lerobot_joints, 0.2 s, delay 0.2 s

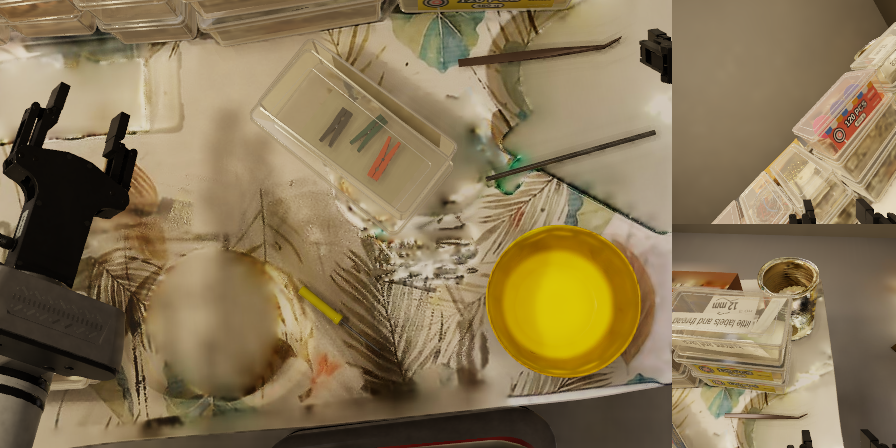R joints 21 108 -76 -127 -151 -113 197, 363 -264 163, 51 4 -86, 2 -100 -4, 50. L joints 43 -123 112 124 131 25 -94, 359 186 176, 92 -22 -31, -37 -68 -63, 44. Camera 146 -45 856, 16 8 -98, -11 -99 -10
{"right_j1.pos": 21.3, "right_j2.pos": 107.9, "right_j3.pos": -75.9, "right_j4.pos": -127.3, "right_j5.pos": -151.1, "right_j6.pos": -113.4, "right_j7.pos": 197.3, "right_grip.pos": 78, "left_j1.pos": 43.1, "left_j2.pos": -123.2, "left_j3.pos": 111.9, "left_j4.pos": 124.3, "left_j5.pos": 131.3, "left_j6.pos": 24.8, "left_j7.pos": -94.3, "left_grip.pos": 69}

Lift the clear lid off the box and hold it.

{"right_j1.pos": 38.2, "right_j2.pos": 105.2, "right_j3.pos": -83.4, "right_j4.pos": -116.6, "right_j5.pos": -147.4, "right_j6.pos": -127.3, "right_j7.pos": 216.0, "right_grip.pos": 63, "left_j1.pos": 39.3, "left_j2.pos": -109.6, "left_j3.pos": 136.1, "left_j4.pos": 109.3, "left_j5.pos": 133.5, "left_j6.pos": -13.3, "left_j7.pos": -80.8, "left_grip.pos": 53}
